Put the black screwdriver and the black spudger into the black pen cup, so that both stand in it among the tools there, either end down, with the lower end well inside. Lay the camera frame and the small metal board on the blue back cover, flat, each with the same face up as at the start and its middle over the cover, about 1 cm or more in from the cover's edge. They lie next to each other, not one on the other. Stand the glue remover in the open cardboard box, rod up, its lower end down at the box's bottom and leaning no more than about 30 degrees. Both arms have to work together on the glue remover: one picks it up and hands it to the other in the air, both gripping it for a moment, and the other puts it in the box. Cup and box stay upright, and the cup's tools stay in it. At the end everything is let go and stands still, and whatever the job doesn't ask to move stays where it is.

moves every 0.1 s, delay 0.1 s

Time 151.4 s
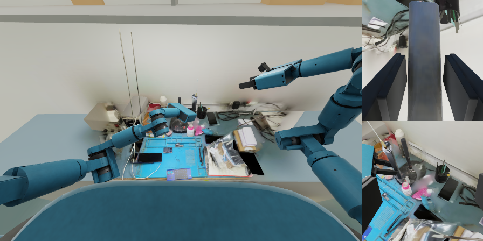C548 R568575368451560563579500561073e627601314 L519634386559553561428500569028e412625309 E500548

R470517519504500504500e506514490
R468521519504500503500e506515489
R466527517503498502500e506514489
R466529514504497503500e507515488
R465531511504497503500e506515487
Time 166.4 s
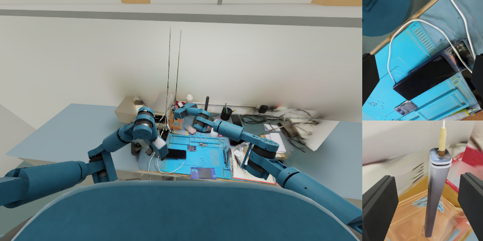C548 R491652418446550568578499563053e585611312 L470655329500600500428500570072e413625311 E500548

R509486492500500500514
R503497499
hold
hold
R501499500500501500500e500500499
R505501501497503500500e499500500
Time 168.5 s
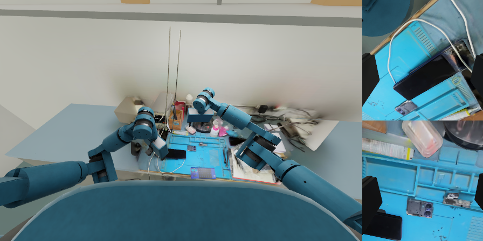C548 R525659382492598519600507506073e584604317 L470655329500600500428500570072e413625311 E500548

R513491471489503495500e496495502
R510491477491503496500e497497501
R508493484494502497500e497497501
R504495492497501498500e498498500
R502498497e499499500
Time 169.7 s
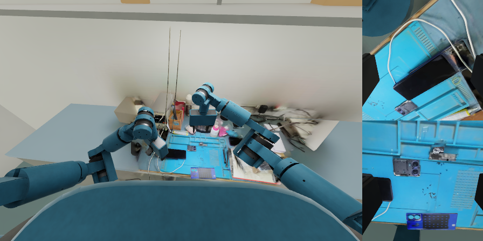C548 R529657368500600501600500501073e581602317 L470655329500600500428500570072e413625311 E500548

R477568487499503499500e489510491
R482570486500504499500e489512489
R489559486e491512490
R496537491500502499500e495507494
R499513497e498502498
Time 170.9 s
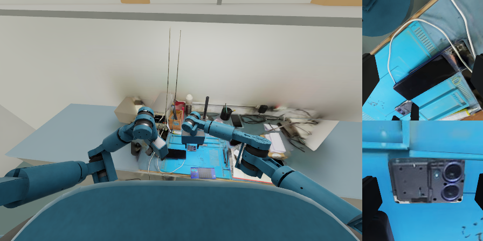C548 R519692361500600500600500495073e575608312 L470655329500600500428500570072e413625311 E500548

R500502500
R500502500
R500502499501499500500
hold
R500502499
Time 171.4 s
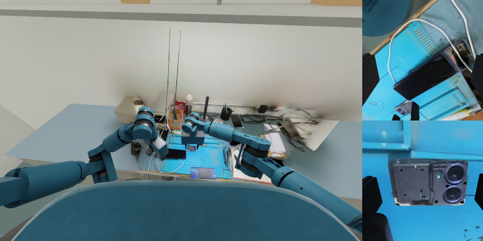C548 R518693361500600501600500496073e575608312 L470655329500600500428500570072e413625311 E500548

R500502500
R500502500
R500502500
R500502500
hold
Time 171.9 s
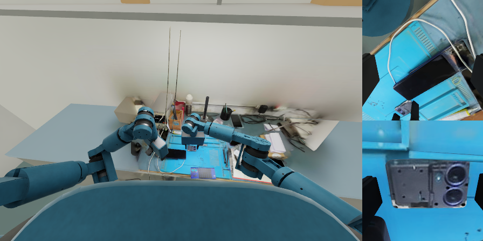C548 R519694361500600501600500495073e575609312 L470655329500600500428500570072e413625311 E500548

R500502500
R500502500
R500502500
R500503500
R500502500
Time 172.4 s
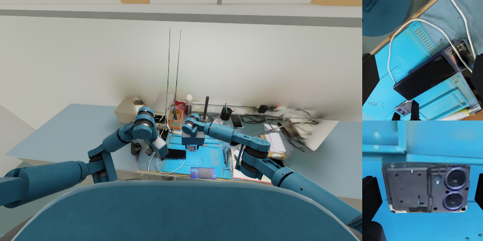C548 R519695361500600501600500495073e575609312 L470655329500600500428500570072e413625311 E500548

R500501500
R500502500
R500502500
hold
hold
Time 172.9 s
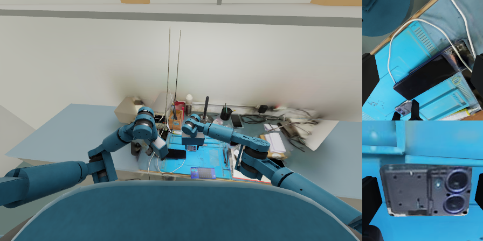C548 R519696361500600501600500495073e574609311 L470655329500600500428500570072e413625311 E500548

R500499500
R500498500
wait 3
R500499500500500500495
R500499500500500500495
R500500500500500500493
R500500499500500500493
R500499500500500500493
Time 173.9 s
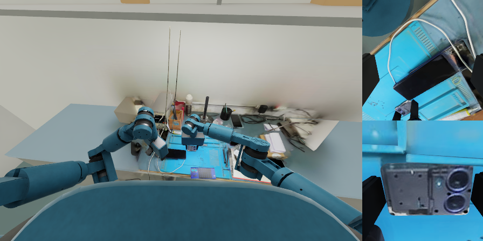C548 R519696361500600501600500495066e574609311 L470655329500600500428500570072e413625311 E500548

R500499500500500500493
R500499500500500500493
R500500500500500500493
R500500500500500500495
R500499500500500500506
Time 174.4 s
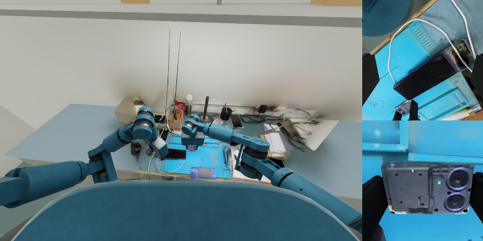C548 R518696361500600501600500496061e575609311 L470655329500600500428500570072e413625311 E500548

R501489496
R501479491
R503476478
R504475466500499500500
R505475463
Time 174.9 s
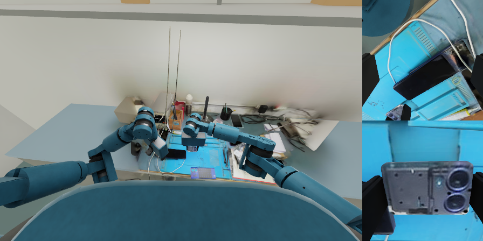C548 R519687353501600501600499496061e581610313 L470655329500600500428500570072e413625311 E500548

R505475463500498501500
R503486480
R501497496
hold
hold
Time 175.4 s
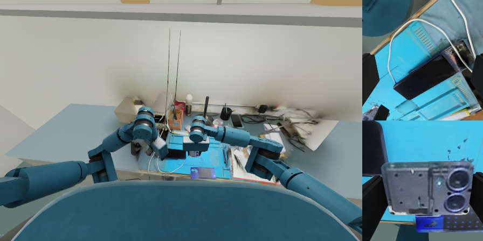C548 R520679342500600501600500498061e590613312 L470655329500600500428500570072e413625311 E500548

hold
R501508489501501499500e504503498
R504525460e515512493
R508537433e524519488
R510531438498499500500e521516489
R506514472e510507495
R502502495
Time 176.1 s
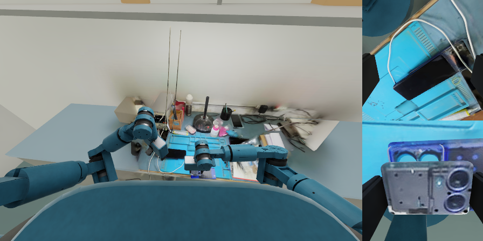C548 R523692318500600500600500497061e596619308 L470655329500600500428500570072e413625311 E500548

hold
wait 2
R499502500
R499505500
R500506499
R500506499
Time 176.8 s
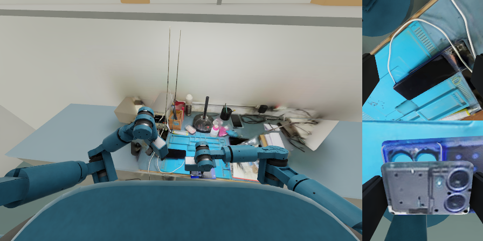C548 R523693318500600501600500497061e597619308 L470655329500600500428500570072e413625311 E500548

R500503499500499500514
R500500499500499500512
R500500500500500500505
hold
hold
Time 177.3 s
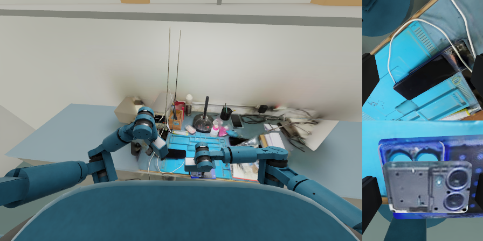C548 R522695318500600501600500497073e597620308 L470655329500600500428500570072e413625311 E500548

hold
R501490505
R503480510
R506477523500501501500e505492507
R510476533500503501500e506491507
R511476534500507500500
R510476534500510500500
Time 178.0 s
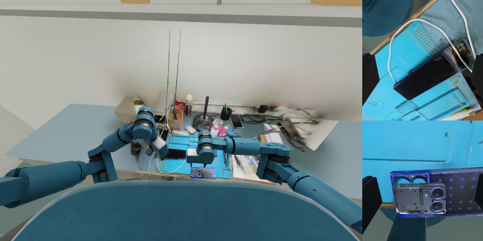C548 R526685328499600500600501494073e598616310 L470655329500600500428500570072e413625311 E500548

R510475535501511500500
R511475535501511500500e498491506
R505486520500506500500e497499501
R500497504
hold
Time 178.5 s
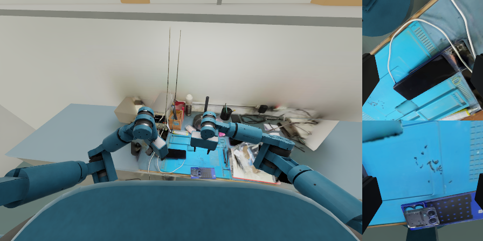C548 R531674343500600501598500478073e599610314 L470655329500600500428500570072e413625311 E500548

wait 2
R500502503e499499500
R500509511e497498501
R502518522499499500500e494497501
R505523530e492497501
R509525535499501500500e490496502
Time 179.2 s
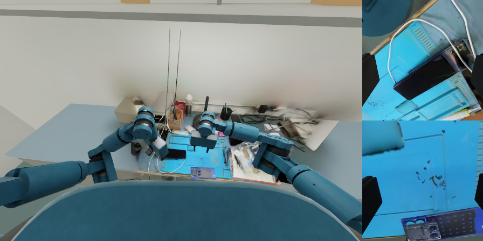C548 R532681350500600500598500479073e597610314 L470655329500600500428500570072e413625311 E500548

R514526537e490496502
R516522535501501499500e491496501
R516517528e494497501
R511510517e497498500
R504503507e500500500
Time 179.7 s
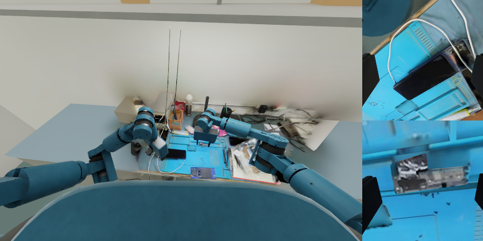C548 R539692367500600500598500479073e593608315 L470655329500600500428500570072e413625311 E500548

hold
hold
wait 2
R500500500501500500500
R500501500
R500502500
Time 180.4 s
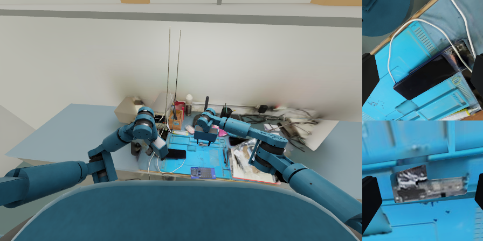C548 R539692368500600501598500479073e592608315 L470655329500600500428500570072e413625311 E500548

R500502500501499500500
R500502500
R499502500e498507495
R500502500e497507495
R499503499
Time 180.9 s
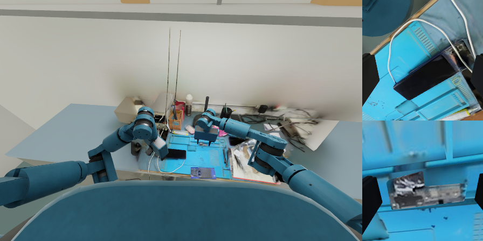C548 R540694369501600502598500479073e592610314 L470655329500600500428500570072e413625311 E500548

R499502500
R500502500
R500502500
hold
R500502500
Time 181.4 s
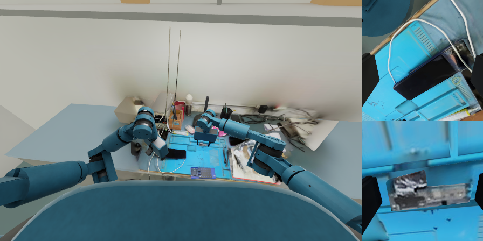C548 R539695368500600501598500479073e591611314 L470655329500600500428500570072e413625311 E500548

R500502500
R500502500
R499502500e498506496
R499502500e498506495
R499501499
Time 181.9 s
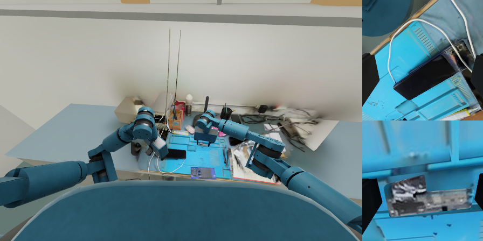C548 R539696369501600502598500480073e590612313 L470655329500600500428500570072e413625311 E500548

hold
hold
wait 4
R500500500500500500495
R500500500500500500495
R500499500500500500493
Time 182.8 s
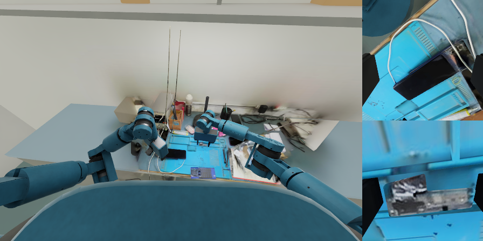C548 R540696369501600502598500480071e590612313 L470655329500600500428500570072e413625311 E500548

R499500500500500500493
R499500500500500500493
R500499500501500500493
R500500500501500500493
R499500500500500500493
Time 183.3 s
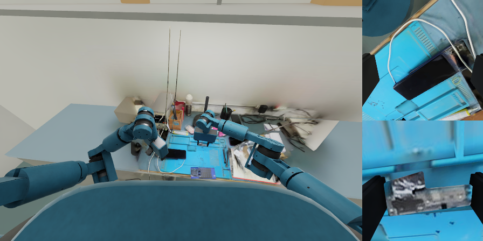C548 R539696368500600502598500480060e589612313 L470655329500600500428500570072e413625311 E500548

R500499500500500500493
R500500500500500500495
R500500500500500500495
R500488500500500500506
R500477500
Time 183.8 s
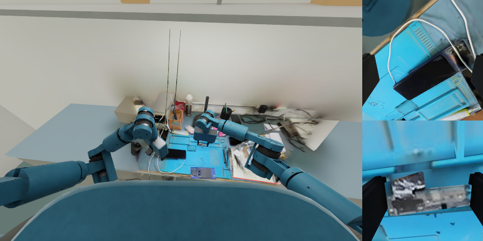C548 R539695368500600501598500480060e590612313 L470655329500600500428500570072e413625311 E500548

R500485501
R500496501
hold
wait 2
R501500494
R501500488
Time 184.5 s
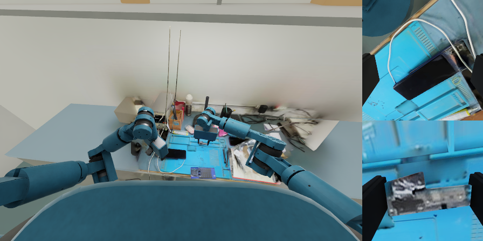C548 R539690368500600501598500480060e591611314 L470655329500600500428500570072e413625311 E500548

R502501487
R502501487
R502500487500499500500
R502500488
R501500487e506511492
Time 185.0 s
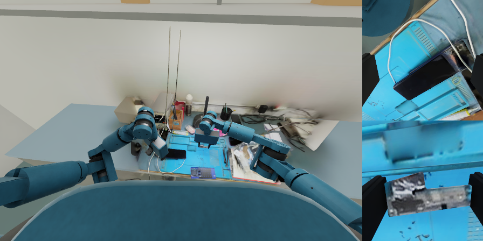C548 R539691361500600501598500480060e596614312 L470655329500600500428500570072e413625311 E500548

R502501486e505512491
R501501487
R501500487500499500500
R502500486
R501500487
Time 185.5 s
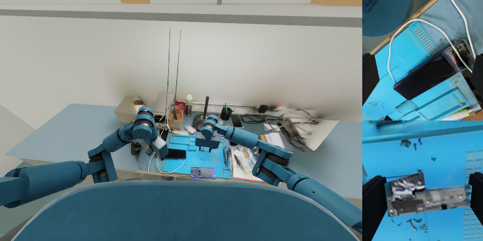C548 R540691353500600501598500481060e600619308 L470655329500600500428500570072e413625311 E500548

R502501487
R502501487500499500500
R502500487
R501500487
R501501487
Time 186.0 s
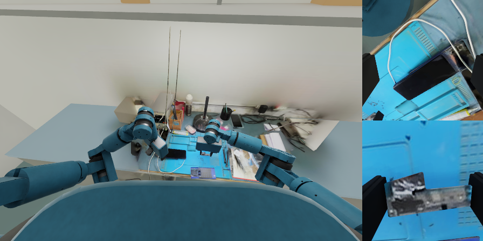C548 R541691347500600501598500482060e603622305 L470655329500600500428500570072e413625311 E500548

R502501487
R502500487
R501500487500499501500
R501500487
R502500487
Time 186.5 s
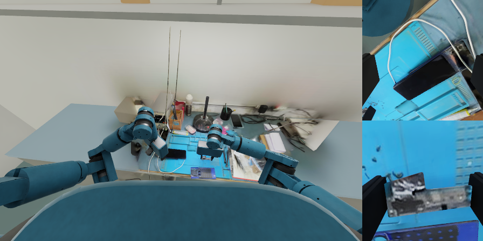C548 R541691340500600501599501483060e606626302 L470655329500600500428500570072e413625311 E500548

R502500486
R502501487
R501501487500499500500
R501500486
R502500487
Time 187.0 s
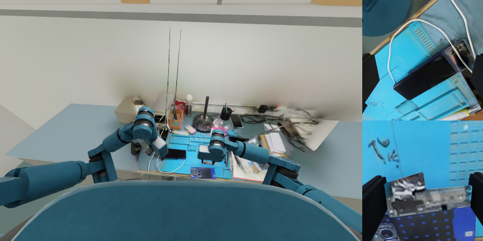C548 R542692332499600501599501484060e608628299 L470655329500600500428500570072e413625311 E500548

R502500488
R501500489
R501500490
R501501491500499500500
R501501492
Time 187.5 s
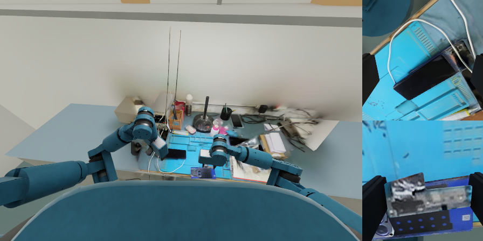C548 R542692326499600501599501484060e610631296 L470655329500600500428500570072e413625311 E500548

R501500493
R501499493
R501500493
R501500494
R501500495
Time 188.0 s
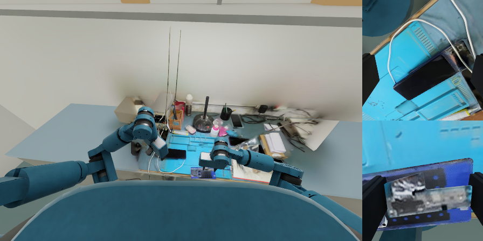C548 R543692322499600501599501485060e611632294 L470655329500600500428500570072e413625311 E500548

R500500497
R500500497
R501499496
R500500496
R500500497
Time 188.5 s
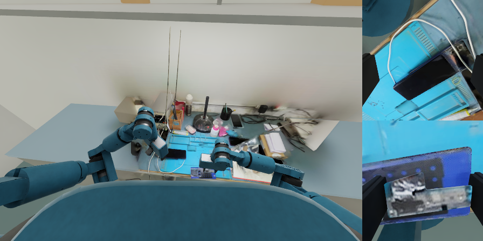C548 R543692320499600501599501485060e611633293 L470655329500600500428500570072e413625311 E500548

R501499497
R501500497
R500500498
R500500498
R500500497
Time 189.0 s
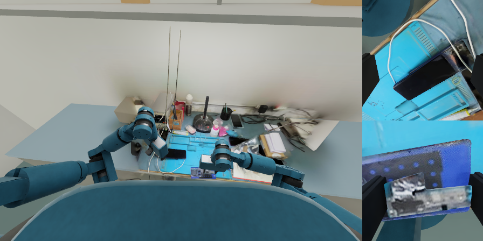C548 R543692319499600501599501485060e612633292 L470655329500600500428500570072e413625311 E500548

R500499497500499500500
R501499498
R501500498
R500500498
R500500497
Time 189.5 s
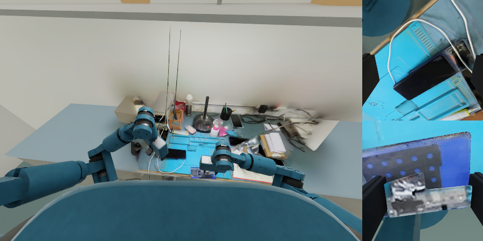C548 R543692318499600501599501485060e612634292 L470655329500600500428500570072e413625311 E500548

R500500497
hold
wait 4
R500502500
R500504500
R500505500499500500500
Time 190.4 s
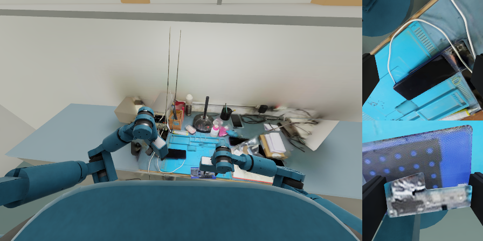C548 R543693317499600501599501486060e612634291 L470655329500600500428500570072e413625311 E500548

R500506500
R500503500500500499514
R500500499500500499514
R500500500500500500506
hold
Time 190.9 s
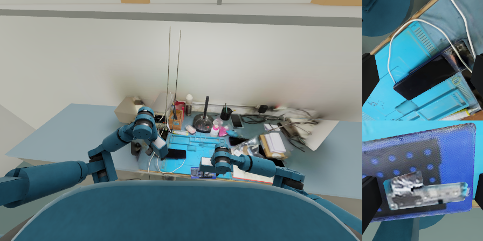C548 R543695317500600501599500485073e612634291 L470655329500600500428500570072e413625311 E500548

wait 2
R506488506
R511477511
R520473521500500500495
R528472528500500500495
R530471531502500500493
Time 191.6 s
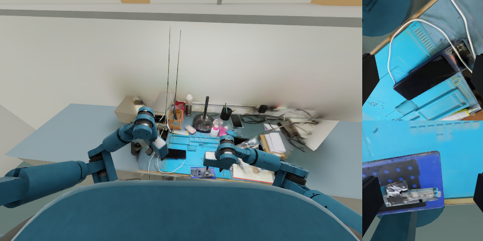C548 R550686322500600500599499485070e616630295 L470655329500600500428500570072e413625311 E500548

R530472531504499500493
R531472531504499500493
R531471531504500500493
R531471531504500499493
R531472531504500499493
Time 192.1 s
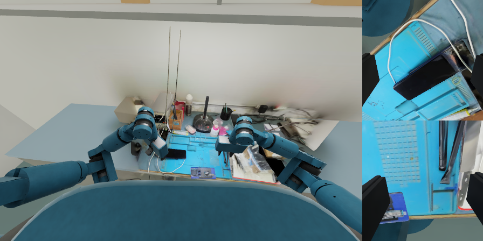C548 R567671338501600506599500487059e628621301 L470655329500600500428500570072e413625311 E500548

R517484517503500500493
R504496504501500500493
R500499500500500500493
R500499500500500500493
R500500500500500500493
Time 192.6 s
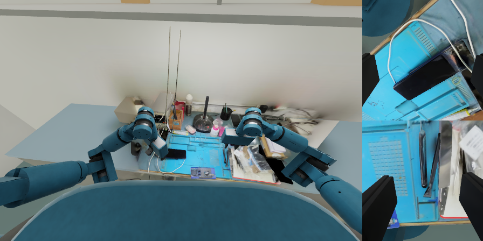C548 R573665345501600509599500487048e632616303 L470655329500600500428500570072e413625311 E500548

R500500500500500500495
hold
hold
hold
R500502501499500500500e499500500
R499508503496499500500e496499502
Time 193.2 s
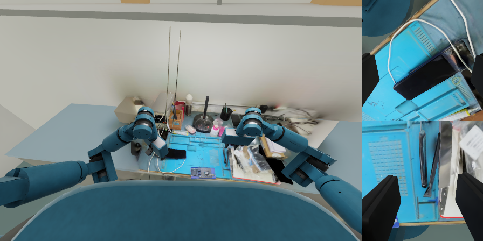C548 R573665345502600509599500487043e632616303 L470655329500600500428500570072e413625311 E500548

R498516506493499499500e492498505
R497523509491499499500e488498506
R497526510490499500500e485498507
R498528509489500501500e484498507
R500528509489500501500e483497508
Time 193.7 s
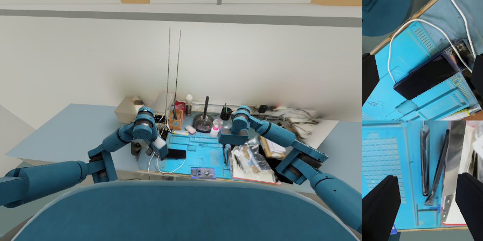C548 R573677349501600493599498489043e626616306 L470655329500600500428500570072e413625311 E500548

R501526508490501501500e482497508
R501523507491501502500e483497507
R501520506493501502500e486497506
R502515505495502501500e489497504
R502507503497501501500e494498502
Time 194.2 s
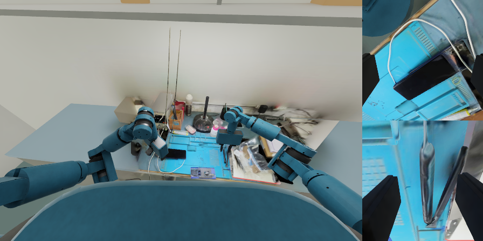C548 R573690352498597477599499488043e619614309 L470655329500600500428500570072e413625311 E500548

Re498499501
hold
hold
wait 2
R500501499500500500494
R500502499500500500494
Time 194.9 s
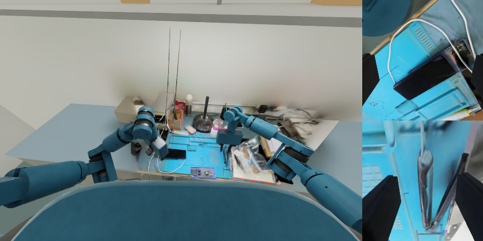C548 R574691353497597475599500488041e617614310 L470655329500600500428500570072e413625311 E500548

R499502499500500500489
R499501499500500500489
R500501499500500500489
R500502499500500500492
R499502498e496506496
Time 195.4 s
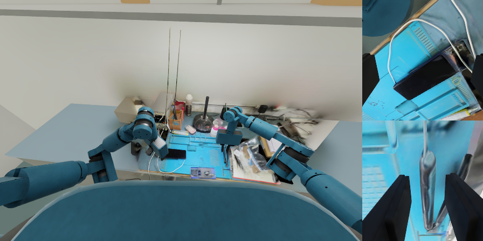C548 R573692353497597475599500488025e617614310 L470655329500600500428500570072e413625311 E500548

Re496506496
R499502499
R500502500
R500502500
R500502500
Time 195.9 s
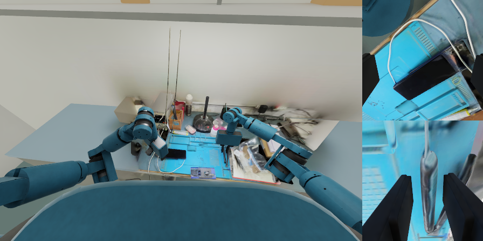C548 R573693353497597475599500488023e616616309 L470655329500600500428500570072e413625311 E500548

R500502499
R500502499
R500502500
R500502500
R500502500e496505497
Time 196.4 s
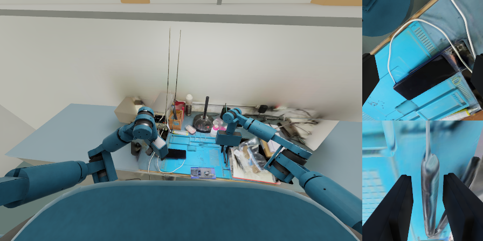C548 R573694353497597475599500487023e615617308 L470655329500600500428500570072e413625311 E500548

R500502500e496505497
R499502499
R501502500
R500502500
R500502499
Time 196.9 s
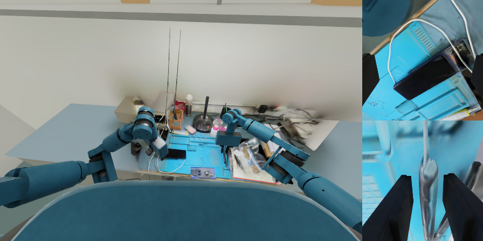C548 R573695353497597475599500488023e614618308 L470655329500600500428500570072e413625311 E500548

R500500500
R500500500
R500500499
R500498499
R501498500
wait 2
R500499499
R500499499500500500494
R500499500500500500494
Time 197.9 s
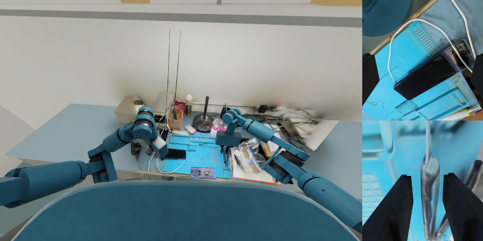C548 R573695353497597475599500488022e614618308 L470655329500600500428500570072e413625311 E500548

R500499500500500500490
R500500500500500500491
R500500500500500500493
R500499500500500500493
R500499500500500500494
